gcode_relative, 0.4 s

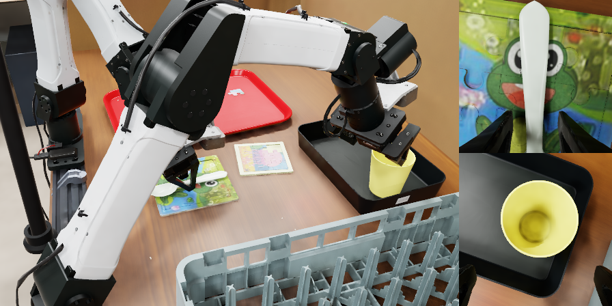R 525 -81 121, 47 14 -87, 41 -91 7, 93. L 216 52 23, 31 6 -95, 18 -98 -1, 36. Camera 101 -631 570, 23 78 -58, 96 -28 0

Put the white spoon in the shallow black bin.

T1 G91 G1 X-39.8 Y-2.1 Z8.4 A-3.6 B-5.5 C7.7 S93.6
T2 G91 G1 X1.5 Y-0.9 Z2.0 A-0.1 B-0.1 C0.2 S36.2
